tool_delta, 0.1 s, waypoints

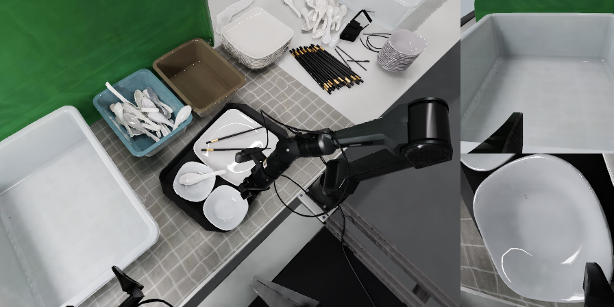R 52 714 195, -43 86 -27, 75 51 43, 22. L -283 581 -51, -68 18 71, 73 2 68, 100. Camera 774, 0 91 41, 100 0 0

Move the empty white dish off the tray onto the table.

R501503527500502498499
